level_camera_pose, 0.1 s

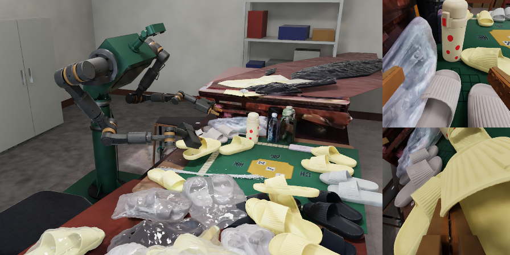R 50 743 1846, 57 45 69, 42 56 -72, 0. L 177 691 2178, 89 34 -32, -33 0 -94, 72. Camera 853, 0 34 94, 100 0 0
R513686712557545569542556428000 L544673795589534468467500406072

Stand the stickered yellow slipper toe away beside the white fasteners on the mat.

R514683716562539568543556429000
